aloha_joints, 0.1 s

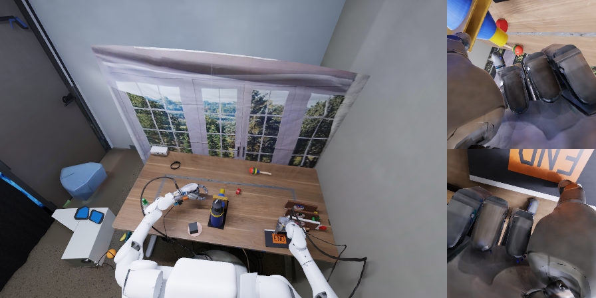R joints -81 -55 5 -117 -32 -25 43, 399 -402 17, -27 16 -95, -82 48 31, 36, tips -48 -145 227, -43 -190 227, -17 -148 123, 4 -150 118, 19 -160 112. L joints 41 40 24 -77 6 -33 -20, 553 86 148, -11 -76 -64, 99 -14 -1, 34, tips -70 138 224, -69 182 224, -34 144 124, -13 145 122, 3 152 113. Camera -98 -29 1280, 69 1 -72, 5 -100 4
[0.716, 0.706, 0.413, -1.344, 0.098, -0.571, -0.345, 0.36, -0.070, 0.138, 0.224, -0.069, 0.182, 0.224, -0.034, 0.144, 0.124, -0.013, 0.145, 0.122, 0.003, 0.152, 0.113, -1.407, -0.968, 0.083, -2.033, -0.560, -0.441, 0.756, 0.38, -0.048, -0.145, 0.227, -0.043, -0.190, 0.227, -0.017, -0.148, 0.123, 0.004, -0.150, 0.118, 0.019, -0.160, 0.112]

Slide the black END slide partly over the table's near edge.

[0.715, 0.706, 0.413, -1.343, 0.098, -0.571, -0.345, 0.39, -0.070, 0.138, 0.224, -0.069, 0.181, 0.224, -0.034, 0.144, 0.124, -0.013, 0.145, 0.122, 0.003, 0.152, 0.113, -1.438, -0.966, 0.106, -2.050, -0.559, -0.443, 0.750, 0.41, -0.048, -0.146, 0.227, -0.043, -0.190, 0.227, -0.017, -0.148, 0.123, 0.004, -0.150, 0.118, 0.019, -0.160, 0.112]
